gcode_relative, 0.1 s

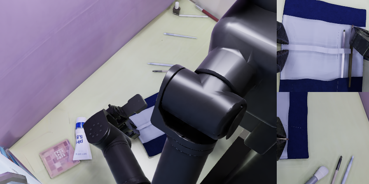R 203 -9 23, 61 -7 -79, -34 -92 -18, 5. L 226 146 17, -16 -40 -90, -93 36 0, 11. Camera -71 500 1220, 29 -36 -89, -78 -62 0

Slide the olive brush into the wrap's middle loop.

T1 G91 G1 X-6.3 Y2.9 Z-0.3 A0.0 B0.1 C0.2 S0.0
T2 G91 G1 X0.0 Y0.0 Z0.0 A0.0 B0.0 C0.0 S0.0
